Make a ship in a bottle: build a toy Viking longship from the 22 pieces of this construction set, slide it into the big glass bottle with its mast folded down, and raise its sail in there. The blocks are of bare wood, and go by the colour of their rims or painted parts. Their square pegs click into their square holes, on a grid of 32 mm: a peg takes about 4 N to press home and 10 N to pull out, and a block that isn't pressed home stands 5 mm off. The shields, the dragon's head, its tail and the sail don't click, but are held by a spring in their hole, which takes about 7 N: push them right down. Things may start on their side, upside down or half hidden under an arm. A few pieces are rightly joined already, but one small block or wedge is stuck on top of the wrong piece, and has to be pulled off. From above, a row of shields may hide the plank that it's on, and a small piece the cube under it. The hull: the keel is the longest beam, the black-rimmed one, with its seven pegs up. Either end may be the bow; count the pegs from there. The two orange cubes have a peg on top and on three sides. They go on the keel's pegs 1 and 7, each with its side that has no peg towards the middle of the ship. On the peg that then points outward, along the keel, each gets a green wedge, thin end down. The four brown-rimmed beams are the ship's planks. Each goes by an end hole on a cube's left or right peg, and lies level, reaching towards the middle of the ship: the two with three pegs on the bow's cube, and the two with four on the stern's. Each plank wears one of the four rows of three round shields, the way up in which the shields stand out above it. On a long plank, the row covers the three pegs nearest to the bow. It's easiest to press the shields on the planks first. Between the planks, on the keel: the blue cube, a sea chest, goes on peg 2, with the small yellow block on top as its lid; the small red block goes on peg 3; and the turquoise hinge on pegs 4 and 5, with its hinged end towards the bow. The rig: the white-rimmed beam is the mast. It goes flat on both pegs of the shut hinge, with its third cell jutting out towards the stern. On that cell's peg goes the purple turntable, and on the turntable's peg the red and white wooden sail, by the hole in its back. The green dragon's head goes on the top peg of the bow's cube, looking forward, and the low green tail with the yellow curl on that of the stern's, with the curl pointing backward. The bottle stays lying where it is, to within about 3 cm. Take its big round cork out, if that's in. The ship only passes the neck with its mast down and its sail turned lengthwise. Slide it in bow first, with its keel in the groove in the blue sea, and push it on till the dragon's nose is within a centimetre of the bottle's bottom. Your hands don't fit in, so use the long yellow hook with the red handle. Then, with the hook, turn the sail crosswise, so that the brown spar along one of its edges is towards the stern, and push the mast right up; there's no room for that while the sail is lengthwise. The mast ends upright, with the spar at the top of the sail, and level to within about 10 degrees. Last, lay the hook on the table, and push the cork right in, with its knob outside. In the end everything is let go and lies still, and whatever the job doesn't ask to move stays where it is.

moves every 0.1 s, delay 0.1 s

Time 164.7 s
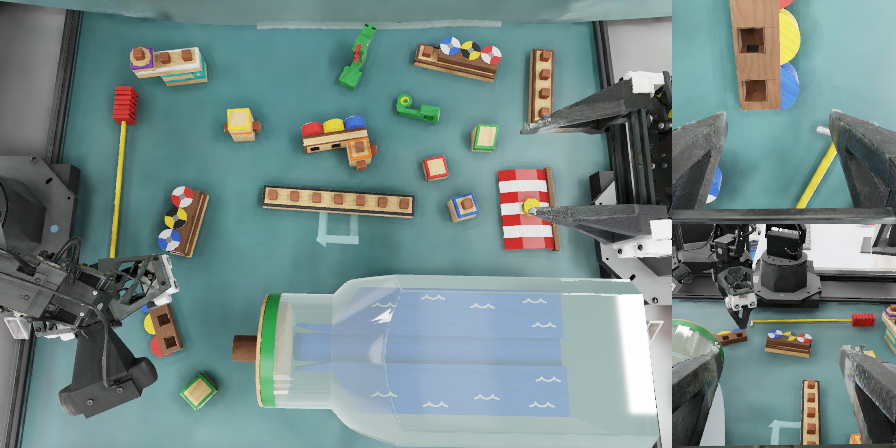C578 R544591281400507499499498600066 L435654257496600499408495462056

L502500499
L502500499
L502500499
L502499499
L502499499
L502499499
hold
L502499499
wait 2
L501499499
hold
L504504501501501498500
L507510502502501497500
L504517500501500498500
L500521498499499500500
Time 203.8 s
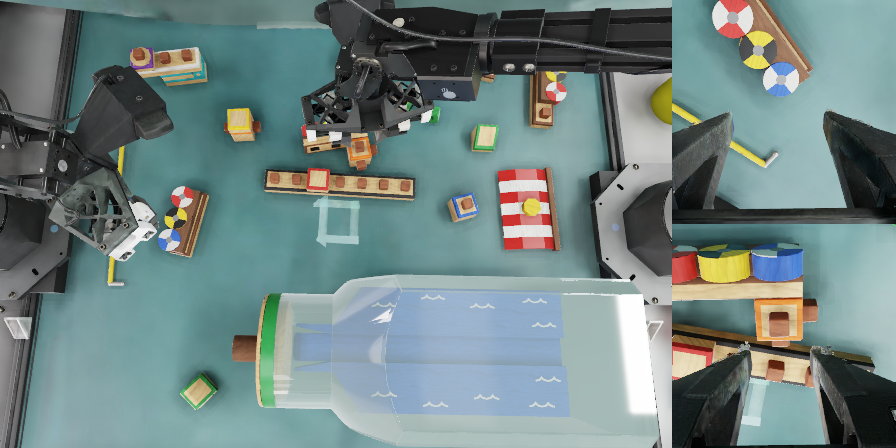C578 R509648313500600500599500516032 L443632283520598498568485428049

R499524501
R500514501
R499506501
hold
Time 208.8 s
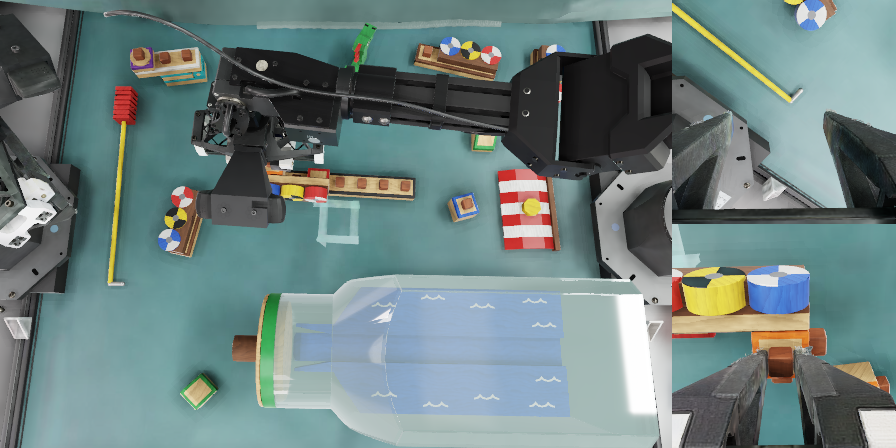C578 R480647302502600499400502509013 L428615283520598498568484429049

R499496496
R499496499
R499496500
R499496501
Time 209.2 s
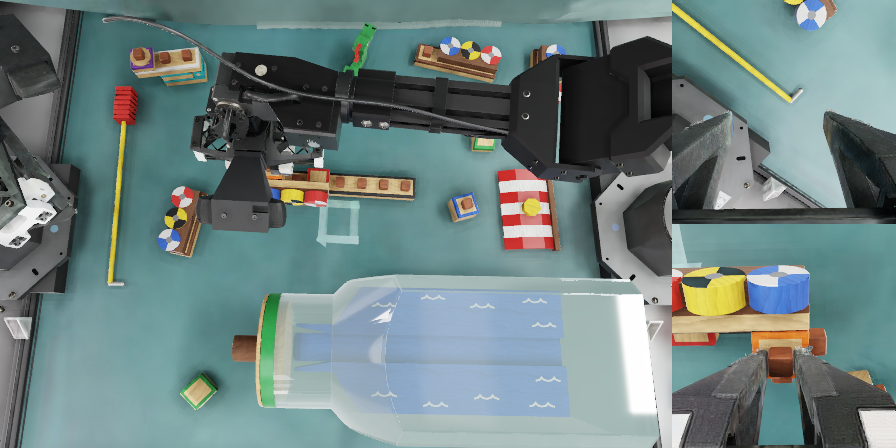C578 R480647301501600498400502507013 L428615283520598498568484429049

R499497501
R499496501
R499497500
R500497500
R500497501
R499497501
R500497501
R500497501
R499497500
R500498501
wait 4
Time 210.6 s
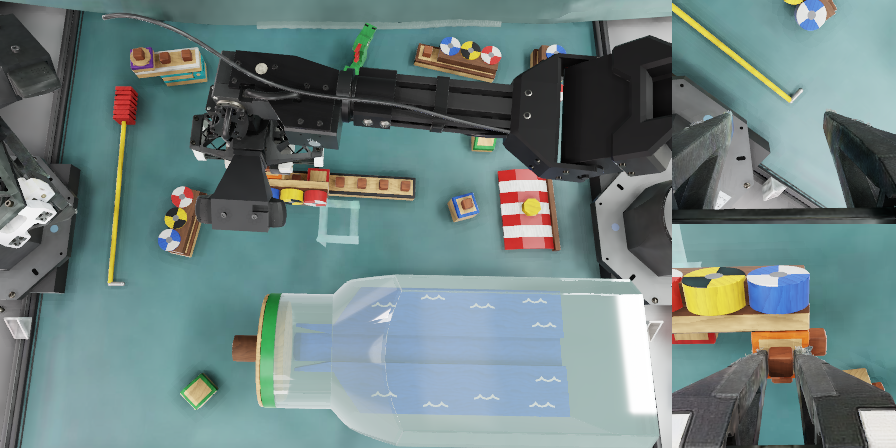C578 R479646301501600498400501507013 L428615283520598498568484429049

hold
R500503500499501500490
R500506501
R501508501
R501508502
R502507502
R501505502
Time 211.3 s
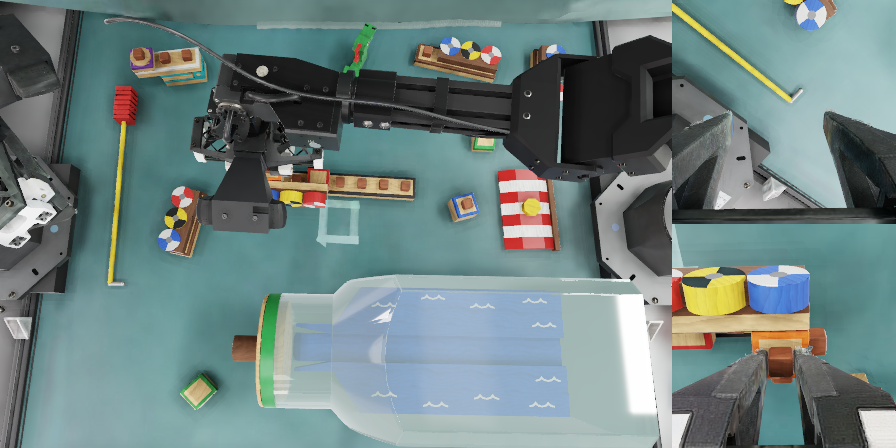C578 R479647300500600497400500507013 L428615283520598498568484429049

R501505502
R501503502
R501503502
R502504502
R501503501
R501503501
R501502500
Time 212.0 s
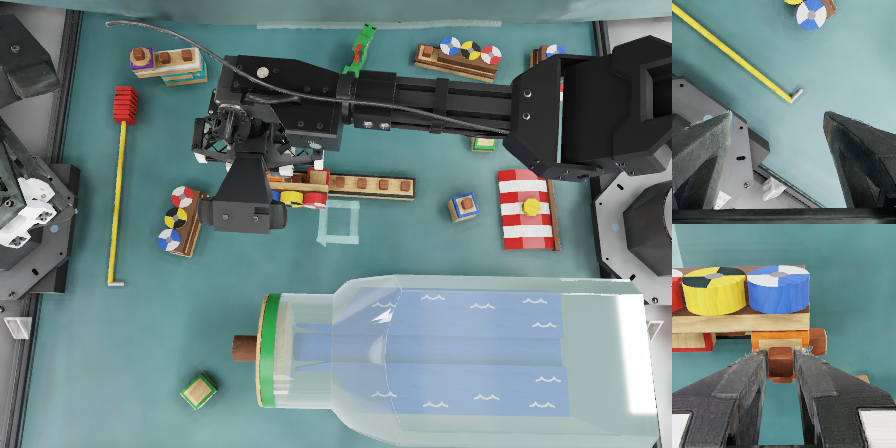C578 R479648300501600497400501507013 L428615283520598498568484429049

R500502501
R501502501
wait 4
R500503500
R501504499
R500505501
R500506502
R500507501499500499490
R500509500
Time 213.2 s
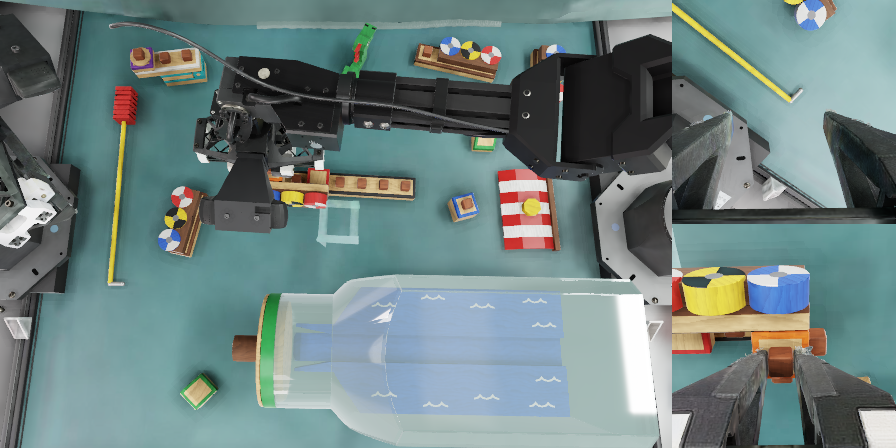C578 R479649301500600497400500508013 L428615283520598498568484429049

R500511500
R500512499499500498490
R501514499
R502513499
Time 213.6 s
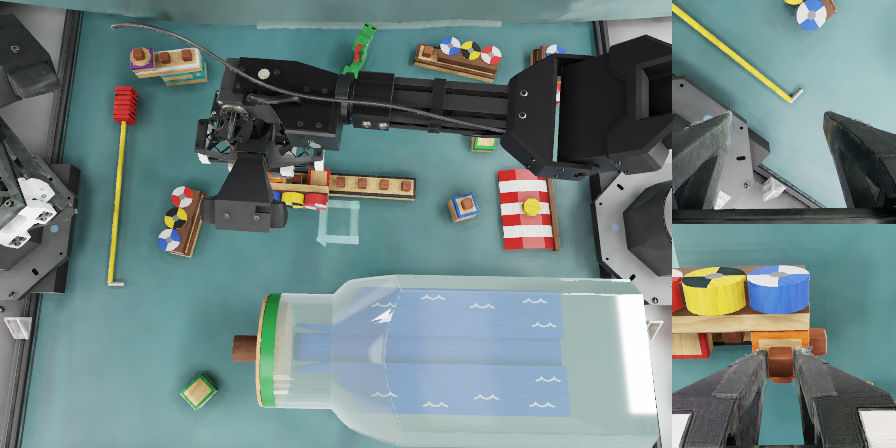C578 R480651301501600496400501508013 L428615283520598498568484429049

R502514500499500498490
R503515499500500497490
R504517500500500496490
R504519499500500496490
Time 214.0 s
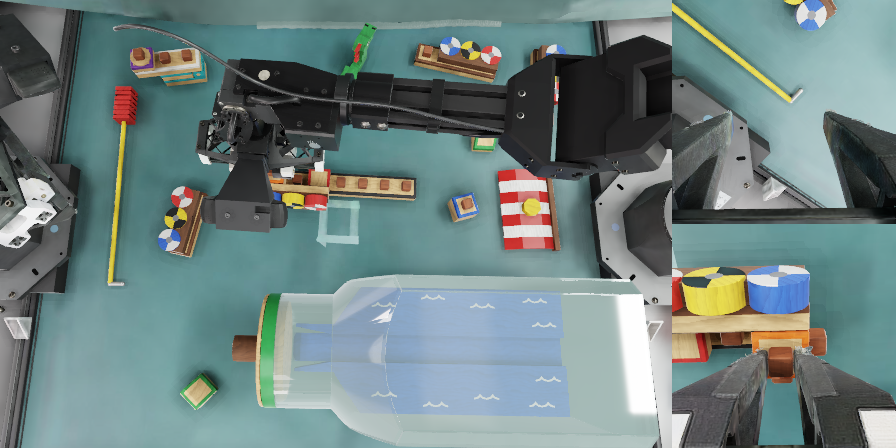C578 R480652301501600496400501508013 L428615283520598498568484429049

R505520500500500496490
R506522500500500496490
R507523500500500495490
R500500500500500500490
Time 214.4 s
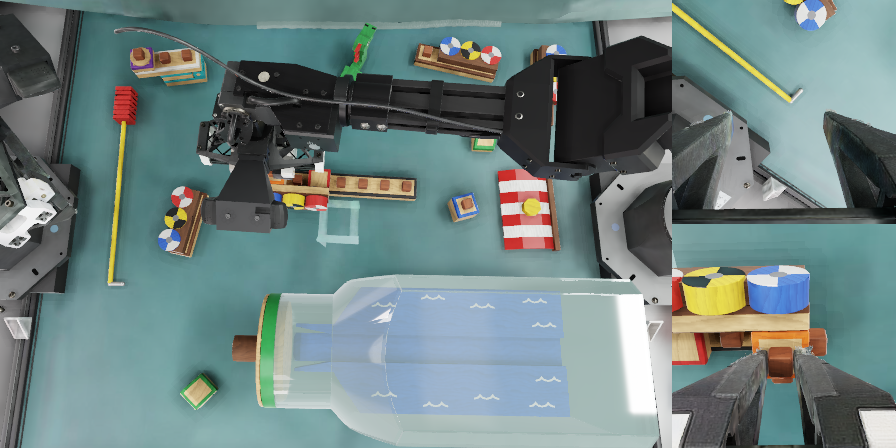C578 R480652301501600496400502508013 L428615283520598498568484429049

R500500500
R501503500
R501503500
R501503500500500499514 L504497497503509502500
R501503500500500499514 L508494495506519503500
R501490500500500499511 L516489490510532504500
R501478501 L521486487511540505500
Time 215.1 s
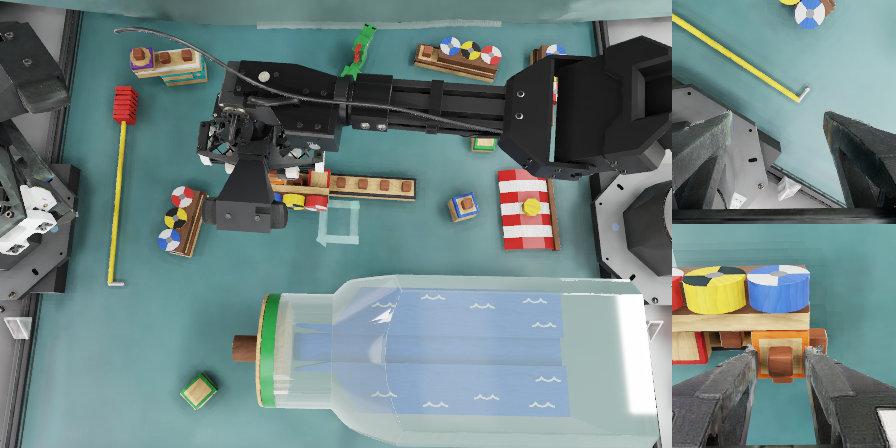C578 R480652301502600496400502508025 L430614282517598500557490419049

R499467502 L526485481514549507500
R498461502 L529485476516554508500
R497471502 L532489469517556508500
R498482501 L532494465516557508500
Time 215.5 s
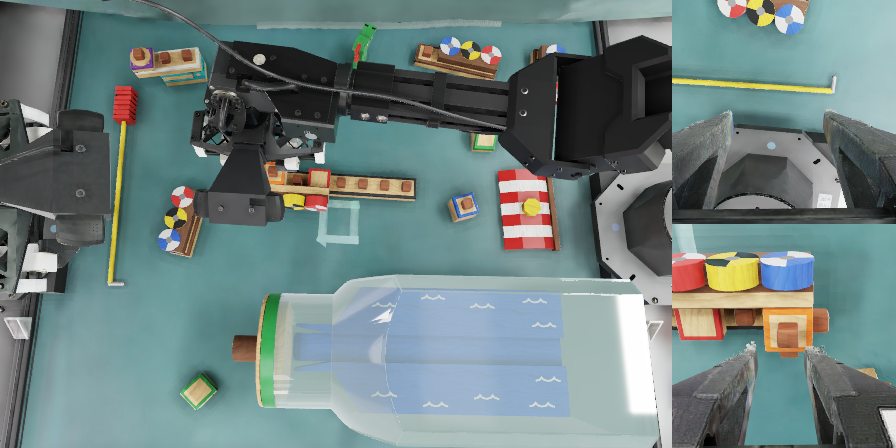C578 R481644301504600495400504508025 L439609275510599508498509400049

R497489500 L530503459517557508500
R498493501 L529509455517556508500
R497492500 L525519448517556509500
R498493500 L522525445518556508500
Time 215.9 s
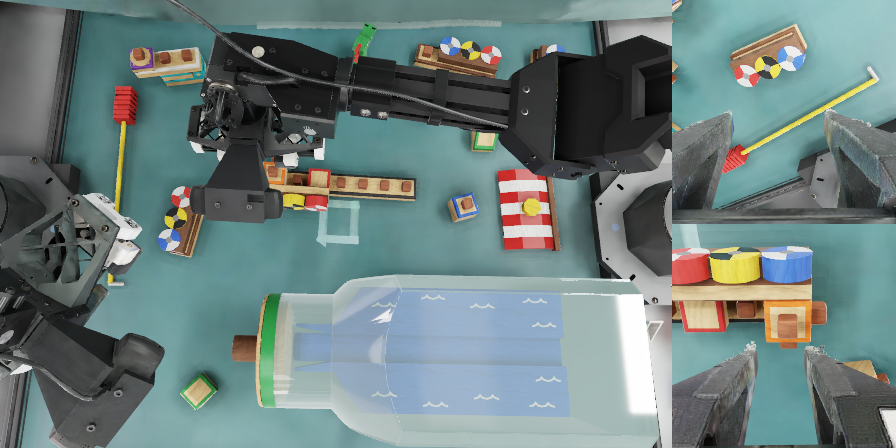C578 R480642301504600495400504508025 L449612260510597522431523431049

R498494501 L516536443518556508500
R499495500 L510542441517556508500
R499495501 L502548442517555509500
R499496501 L495550443517554509500
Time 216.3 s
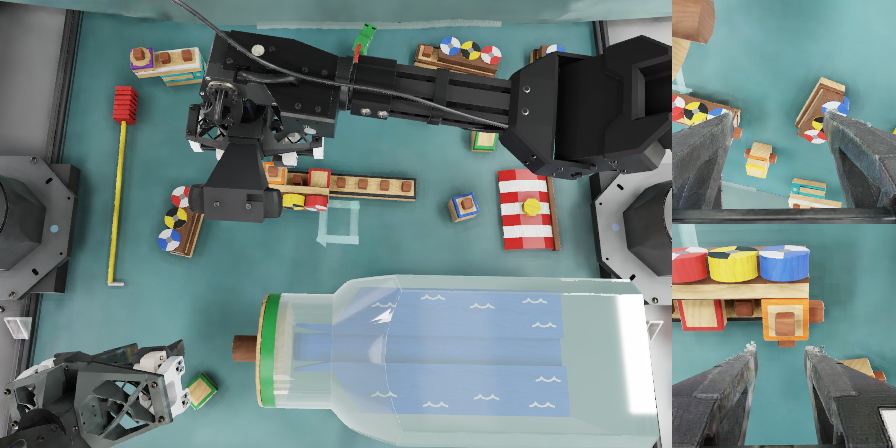C578 R480641301503600495400503508025 L453629237519591536402518508049

R500497500 L490546451515548507500
L487540457513542506500
L492533474509529504500
L495529487506519503500
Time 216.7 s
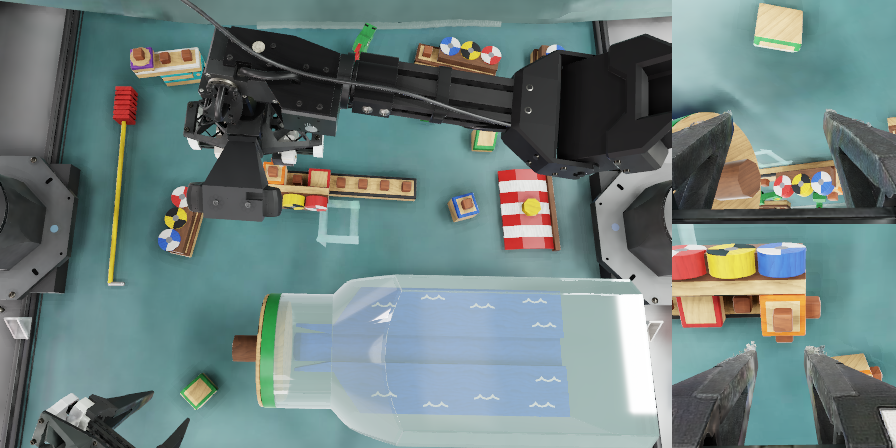C578 R480640301502600496400502508025 L449644223530588538417505556049

R501502500 L500522499503509502500
R501502499 L500516505502504501500
R501502499 L500512508
L501510509502500501500
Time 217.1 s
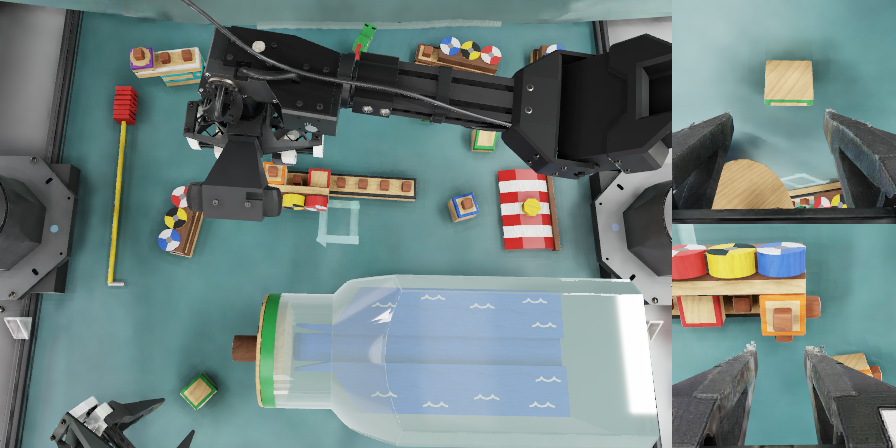C578 R480640301502600496400502509025 L449652220533587537425500566049

L500505508
L500501507
L499498505
L498498505
